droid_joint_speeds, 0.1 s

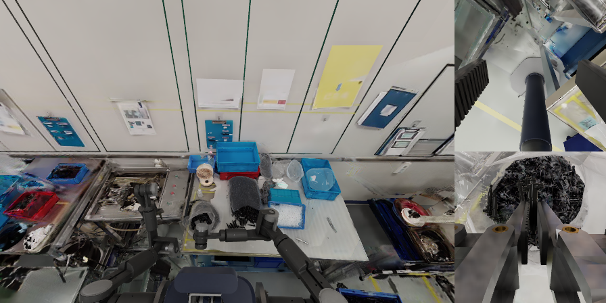R joints -24 112 8 -79 24 96 58, 452 121 153, 63 14 -76, 46 -86 22, 7. L joints -129 -106 88 -104 22 145 -31, 448 411 161, -6 -2 -100, 64 -77 -3, 74. Camera -49 -49 1315, 70 1 -71, 2 -100 1

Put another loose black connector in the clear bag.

[-0.11, 0.02, -0.03, 0.70, -0.10, -0.64, -0.24, 1.00, 0.00, 0.00, 0.00, 0.00, 0.00, 0.00, 0.00, 0.01]
